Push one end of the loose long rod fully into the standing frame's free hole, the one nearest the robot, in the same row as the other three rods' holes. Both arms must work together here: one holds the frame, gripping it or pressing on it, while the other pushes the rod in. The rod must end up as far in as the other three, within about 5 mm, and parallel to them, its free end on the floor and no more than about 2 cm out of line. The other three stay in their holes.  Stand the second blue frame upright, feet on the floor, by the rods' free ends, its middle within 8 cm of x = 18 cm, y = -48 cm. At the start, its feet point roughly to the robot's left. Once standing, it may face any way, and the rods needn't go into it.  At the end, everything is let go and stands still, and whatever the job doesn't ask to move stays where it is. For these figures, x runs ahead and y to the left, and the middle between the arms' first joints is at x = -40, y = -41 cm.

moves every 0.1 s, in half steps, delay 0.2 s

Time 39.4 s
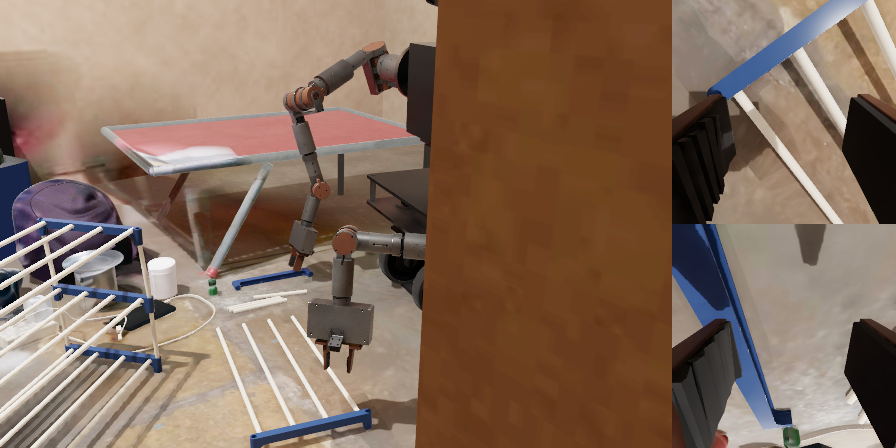C520 R461724765471594481537493407047e467580772 L501701568495598480403500525046e582635583

R488494510e501496496
hold
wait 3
R493510495
R484522490500504500500
R483526489500506500494
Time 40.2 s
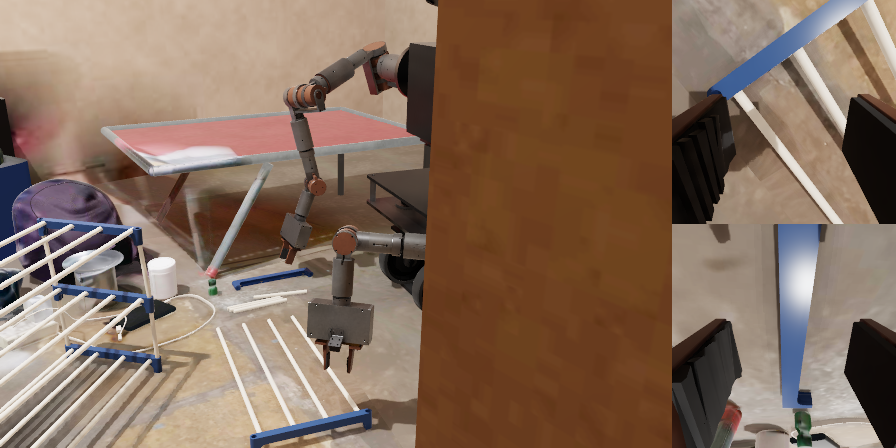C520 R455721771467593485542500409047e468577770 L501701568495598480403500525046e582635583

R484526490500504500494e493522519
R491514495e488512521
hold
hold
hold
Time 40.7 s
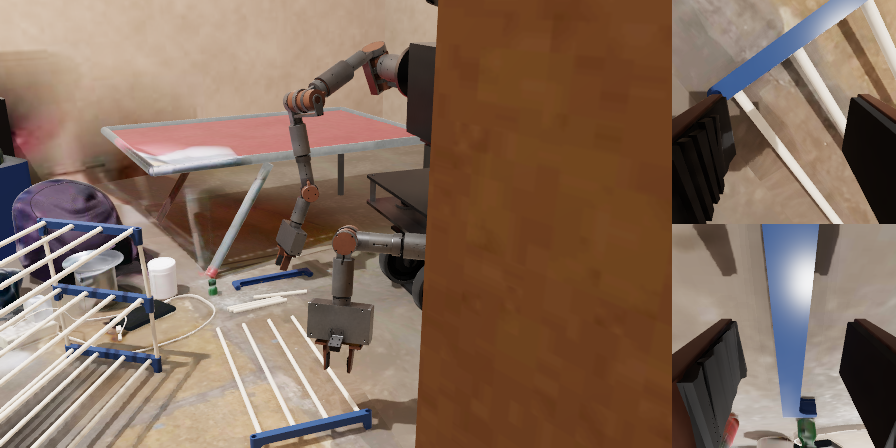C520 R451726768466593485540500408043e467581772 L501701568495598480403500525046e582635583

R502502501
R500504500
R500506500
R500506500e489506519
R500504500e486506522
R499504502
R500506500
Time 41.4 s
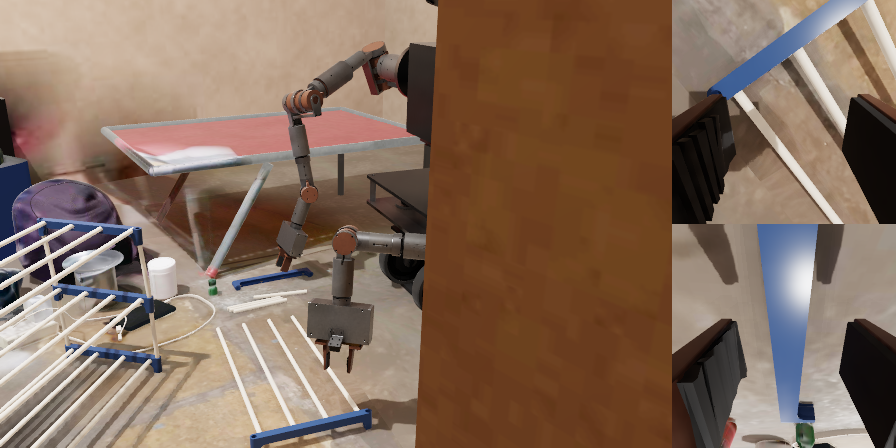C520 R452727768467593485540500408043e466582774 L501701568495598480403500525046e582635583

R500506500
R500504500e492506516
R502504501e489506519
R500504500
R500506500
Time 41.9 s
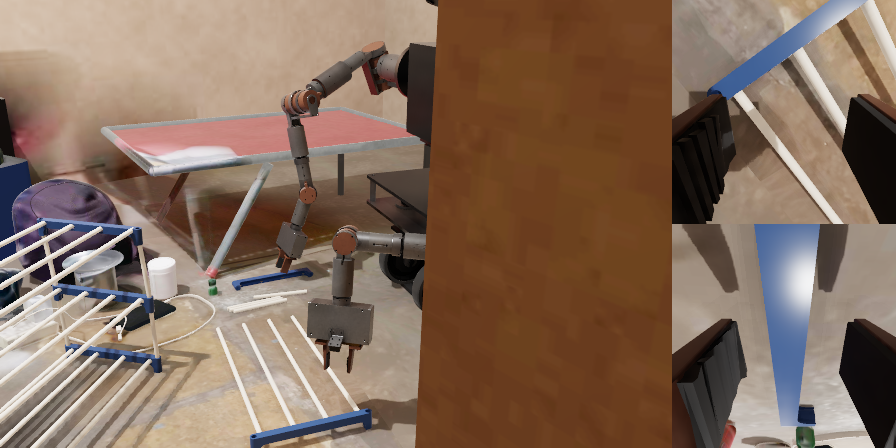C520 R451728768467593485540500408043e465583777 L501701568495598480403500525046e582635583

R500506500
R502504501
R500504500e492506516
R500506500e491508520
R499506502
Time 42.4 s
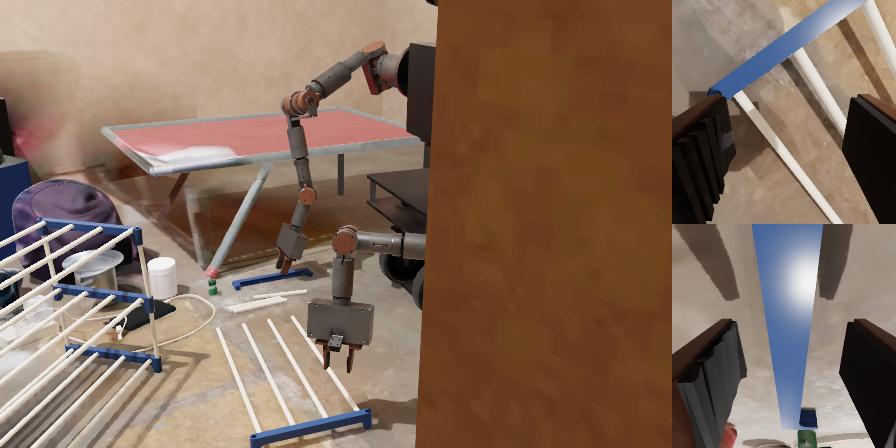C520 R451730768467593485540500408043e465585778 L501701568495598480403500525046e582635583

R502506501
R500504500
R500504500
R500504500
R502506501e495508515
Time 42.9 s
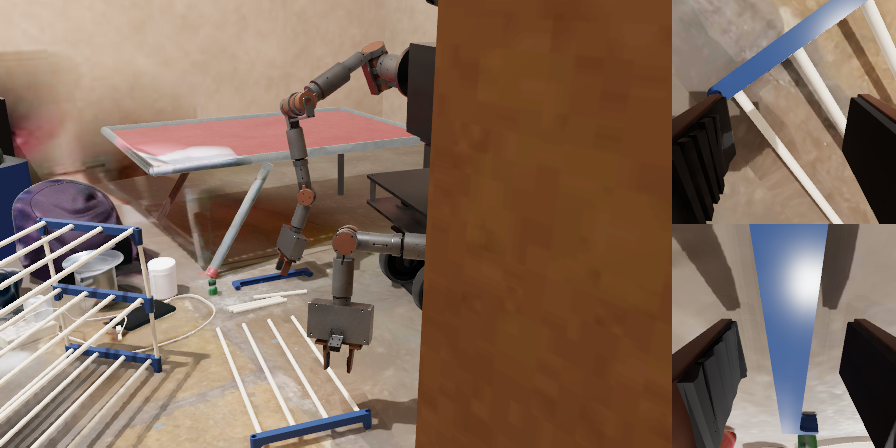C520 R451731768467593485539500408043e464586781 L501701568495598480403500525046e582635583

R500506500e494508517
R499506502
R500504500
R502504501
R500502500500500500460
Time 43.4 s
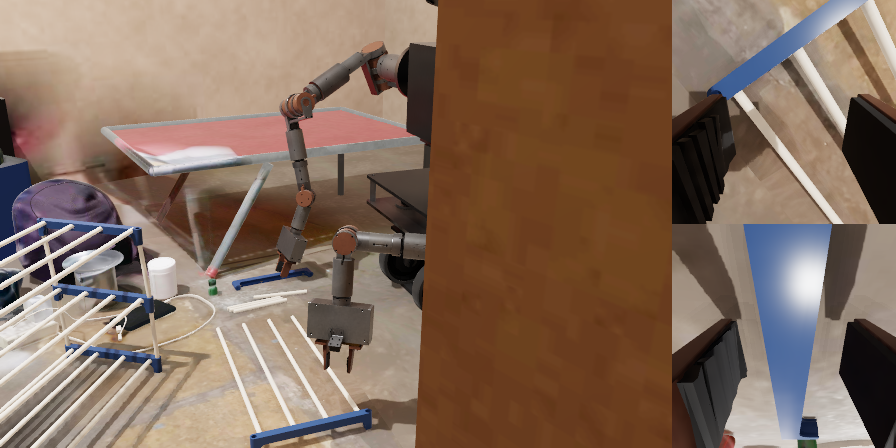C520 R451732768467593485540500408043e463587782 L501701568495598480403500525046e582635583

R500502500500500500460
R500500500500500500479
R500500500500500500480
R500500500500500500480
hold
